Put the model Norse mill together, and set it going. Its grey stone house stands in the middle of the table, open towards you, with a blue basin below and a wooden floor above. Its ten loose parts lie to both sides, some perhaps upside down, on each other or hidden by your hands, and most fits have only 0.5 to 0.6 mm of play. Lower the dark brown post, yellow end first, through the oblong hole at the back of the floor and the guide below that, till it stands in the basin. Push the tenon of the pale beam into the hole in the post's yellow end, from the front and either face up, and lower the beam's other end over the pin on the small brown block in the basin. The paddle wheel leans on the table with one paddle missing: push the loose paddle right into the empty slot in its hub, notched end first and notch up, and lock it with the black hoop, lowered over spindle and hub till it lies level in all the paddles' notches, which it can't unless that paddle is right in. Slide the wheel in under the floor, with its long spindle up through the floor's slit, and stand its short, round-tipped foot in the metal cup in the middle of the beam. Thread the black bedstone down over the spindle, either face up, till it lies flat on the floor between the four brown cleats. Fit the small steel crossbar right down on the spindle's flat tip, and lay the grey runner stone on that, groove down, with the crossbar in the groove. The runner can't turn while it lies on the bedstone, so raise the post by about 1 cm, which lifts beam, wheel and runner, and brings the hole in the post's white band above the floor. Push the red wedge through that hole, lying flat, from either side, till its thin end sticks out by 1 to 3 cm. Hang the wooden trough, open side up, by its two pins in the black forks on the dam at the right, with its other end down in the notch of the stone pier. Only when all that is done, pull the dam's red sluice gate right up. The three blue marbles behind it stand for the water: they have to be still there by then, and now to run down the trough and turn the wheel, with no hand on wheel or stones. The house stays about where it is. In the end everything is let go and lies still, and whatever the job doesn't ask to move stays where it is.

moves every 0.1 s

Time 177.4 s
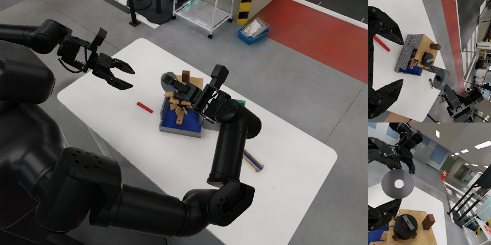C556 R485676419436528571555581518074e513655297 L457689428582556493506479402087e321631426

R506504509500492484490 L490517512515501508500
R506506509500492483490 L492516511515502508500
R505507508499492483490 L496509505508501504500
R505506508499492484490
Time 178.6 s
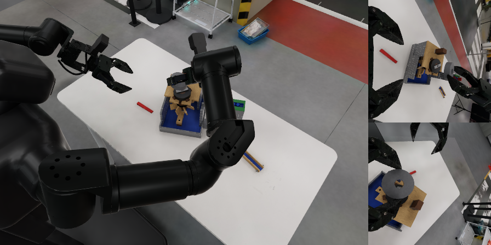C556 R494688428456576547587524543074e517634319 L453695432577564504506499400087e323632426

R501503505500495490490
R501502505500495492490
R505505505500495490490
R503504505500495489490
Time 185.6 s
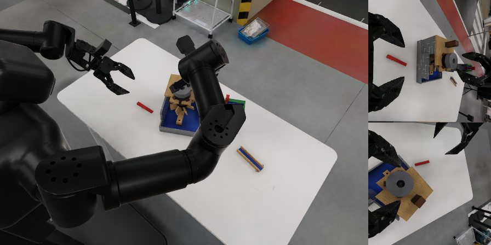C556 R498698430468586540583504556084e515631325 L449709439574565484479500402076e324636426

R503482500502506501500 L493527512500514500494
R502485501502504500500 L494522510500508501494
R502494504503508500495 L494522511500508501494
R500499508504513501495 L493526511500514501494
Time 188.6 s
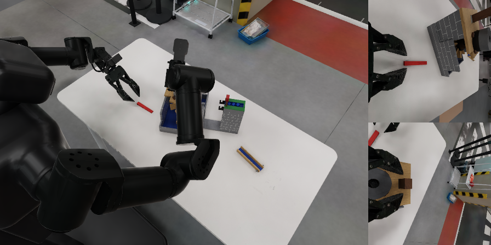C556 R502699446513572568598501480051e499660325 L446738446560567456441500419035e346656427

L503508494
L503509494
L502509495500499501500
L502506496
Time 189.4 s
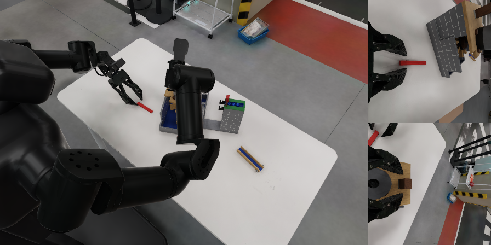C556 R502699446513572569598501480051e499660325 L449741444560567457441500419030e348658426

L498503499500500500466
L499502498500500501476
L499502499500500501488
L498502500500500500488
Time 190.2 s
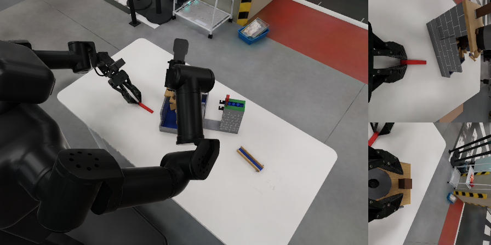C556 R502699446513572569598501480051e499660325 L449742444560567457441500419013e348657426

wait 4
R501507508501500500495 L500487500
R502514515501500500495 L500473500
R499514509499500500494 L502461500
R499508504499500500494 L504457500
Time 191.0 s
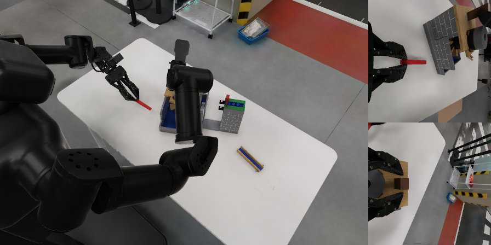C556 R503702450513571569598501480046e499659327 L447733442559568456442498419013e342653428

R500503503500500499494 L503462500501499498490
R499503501499500499494e505494500 L501463496501497498490
R498502500499499500495e506493499 L497463491501496499490
R503501498 L496464489501496499490
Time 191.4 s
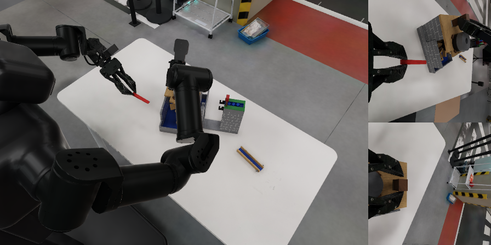C556 R502703451513571569598501480040e500658328 L446719440561568460446499416013e334645428

R502502498 L502463491501494498490
R500502499 L508462494500493498490
L508472496500496499490
R499501499500500500495 L518478505501495499490
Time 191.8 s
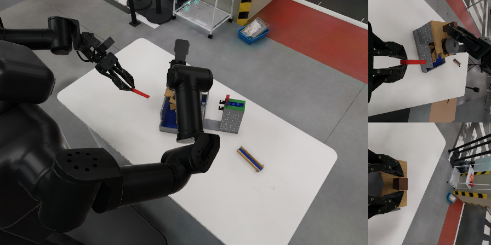C556 R503703451513571569598501480038e500658327 L447709438565568465454498411013e330640428

R499501500500500500495 L528478510501491498490
R500500500500500500494e506494498 L528477508501493497490
R500500500500500500494e507493498 L528482510501494498490
R502500500500500499494 L533486516501492498490
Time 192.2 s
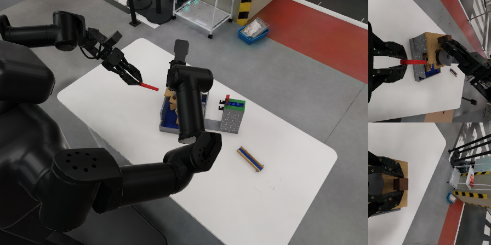C556 R503703450514571569598500480032e501656327 L457704442569568474465499406013e335642430

R500500500500500500494 L534486515500492498490e525515504
R500500500500500501494 L532492519500493498490e526516503
R500500500500500500494 L532497523500493498490
R500500500500500500495 L528501523500493499490
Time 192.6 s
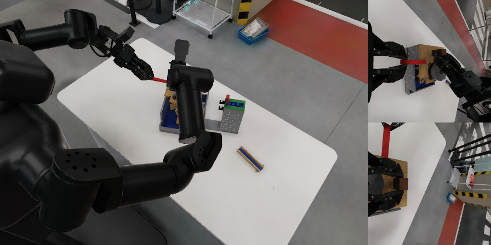C556 R503703450513571569598500480030e501656327 L469704449572567481476498403013e345647431

R500500500500500500507 L526502516501495498490
L521505510501497499490
L517505506500498499490
Re505495499 L515502506
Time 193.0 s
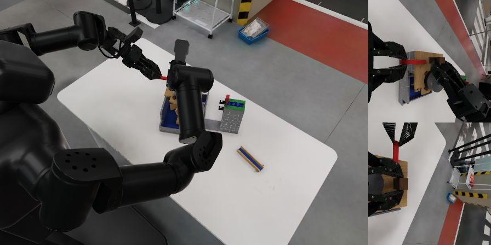C556 R503703450513571569598501480030e502656327 L476707453573567484480499402013e352650432

Re505494499 L512500505
R500499500 L507498503
R500498501 L503498501
R500497501 L502498501
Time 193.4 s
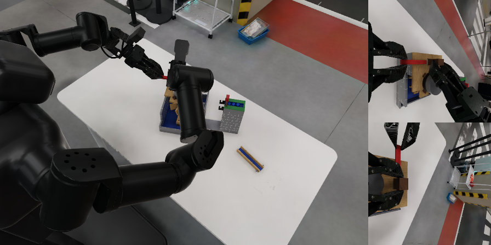C556 R503703450513571569598500480030e502655327 L478707454573566484480499402013e354651432

R500496501 L502497501
R500495502 L502497501
R500495502 L502498500
R500494502 L502498500
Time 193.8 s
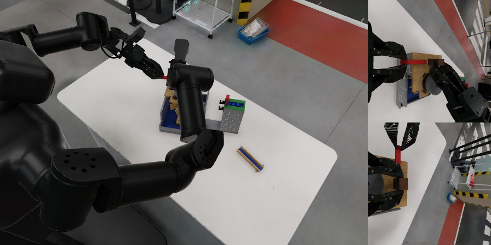C556 R503703450513572568598500481030e502654327 L478707454573566485480499402013e354651432

R500494502 L502498500
R500494502 L501498501
R500494502e506492500
R500493502e506492500
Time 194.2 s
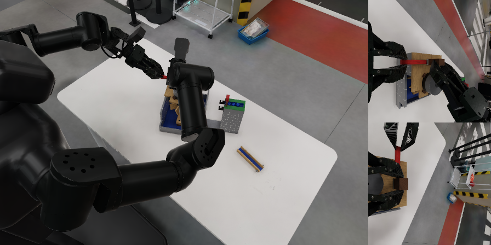C556 R503702450513572568598500480030e503653327 L478707454573566485480499402013e355651432

R500494502
R500494502
R500493502
R500493502
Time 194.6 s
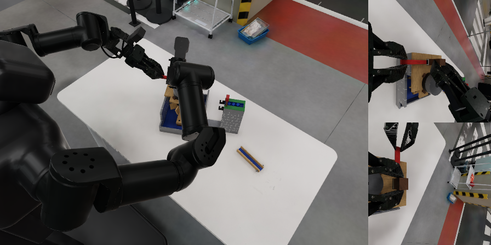C556 R503701451513572568598500480030e504652328 L479707454573566485480499402013e355651432

R500493502
R500494502
R500495502
R500495502
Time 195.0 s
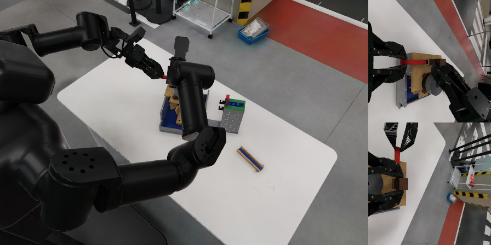C556 R503700451513572568598500480030e504652328 L479707454573566485480499402013e355651432

R500495502
R500496501
R500497501
R500498501
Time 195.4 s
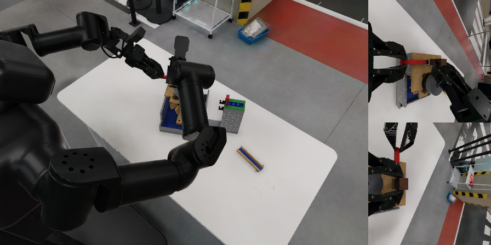C556 R503700451513572568598500480030e504652327 L479707454573566485480499402013e355651432

R500498501
R500498501
R500499501500500500504
R500499500
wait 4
L501499500
L502498500499500501490
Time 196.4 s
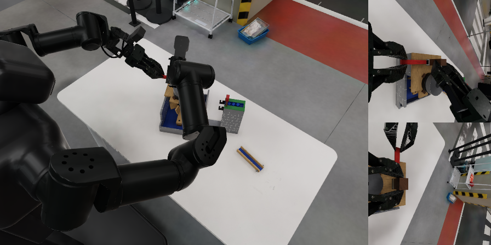C556 R503700451513572568598500480030e504652328 L479707454573566485480499402013e355651432

L502498499
L503498498
L502500497
L503501497
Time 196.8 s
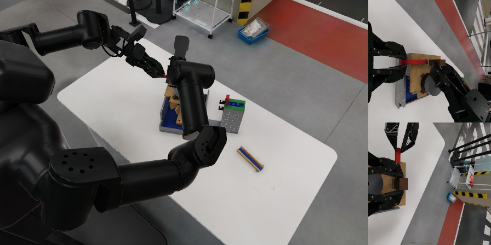C556 R503699451513572568598500480030e504652328 L479706454573567484480499402013e356651432

L503501498
L502501499
L501502499
L501502498
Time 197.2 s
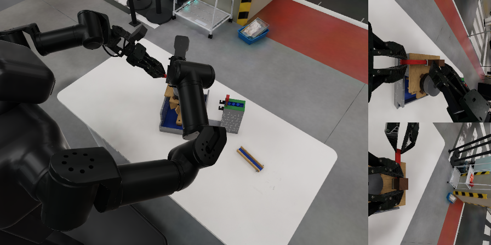C556 R503699451513572568598500480030e504652328 L480706454573566484480498402013e356651432

L501501498
L501501498
L501501498
L501501498
L502501498
L502501498
L502500498
L500500500
